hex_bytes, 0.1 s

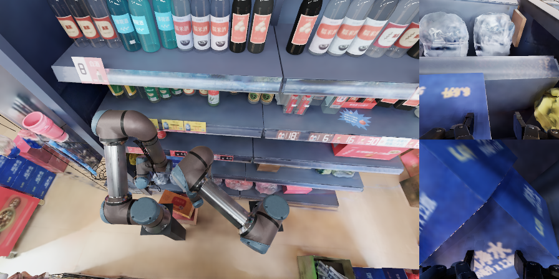R -263 1315 577, -52 14 85, 62 74 26, 54. L -462 1273 598, -9 71 70, -99 -13 1, 53. Camera 729, -2 83 55, 100 2 0

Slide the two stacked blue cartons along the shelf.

8248148378008008006297CB7FA832800800800629
